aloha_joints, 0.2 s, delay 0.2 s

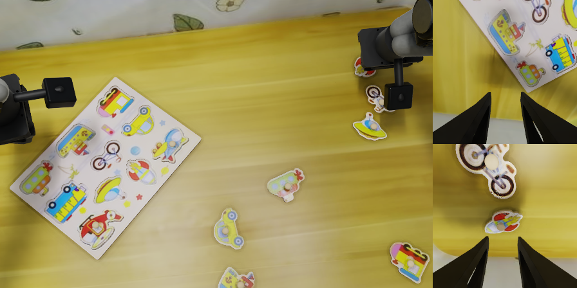R joints -56 28 -60 -46 -98 -49 -8, 543 -279 46, 26 0 -97, -1 100 -1, 35. L joints -52 65 -62 -97 -2 31 -63, 435 345 110, 0 1 -100, -98 -20 0, 35. Camera 128 55 869, 31 -3 -95, -9 -100 0
[-0.904, 1.140, -1.074, -1.696, -0.041, 0.535, -1.093, 0.39, -0.969, 0.492, -1.041, -0.794, -1.712, -0.859, -0.143, 0.39]

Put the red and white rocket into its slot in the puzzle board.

[-0.904, 1.140, -1.074, -1.696, -0.041, 0.535, -1.093, 0.40, -0.964, 0.485, -1.034, -0.785, -1.722, -0.851, -0.138, 0.40]
